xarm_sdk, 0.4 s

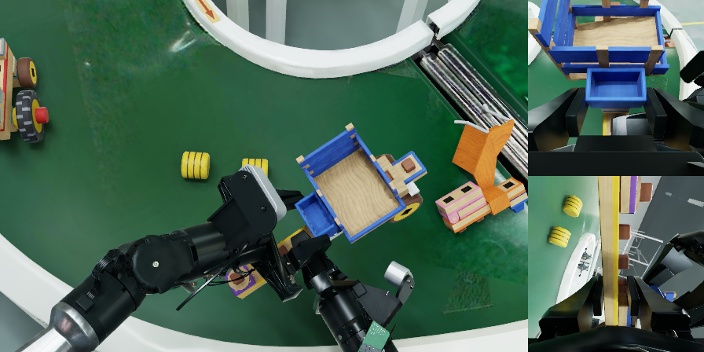R 330 35 169, 77 64 -3, -17 25 95, 26. L 336 29 222, 55 -70 -46, -77 -64 4, 52. Camera 10 22 1019, 42 9 -90, 20 -98 0
right.set_servo_cartesian([329.5, 35.4, 169.3, 91.8, 17.8, 130.3])
right.set_gripper_position(317)
left.set_servo_cartesian([335.7, 28.9, 222.4, 175.2, -62.8, -46.3])
left.set_gripper_position(621)

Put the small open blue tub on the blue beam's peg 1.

right.set_servo_cartesian([325.9, 39.3, 191.4, 87.8, 17.7, 130.0])
right.set_gripper_position(0)
left.set_servo_cartesian([329.9, 25.3, 201.7, 174.1, -59.8, -46.3])
left.set_gripper_position(130)
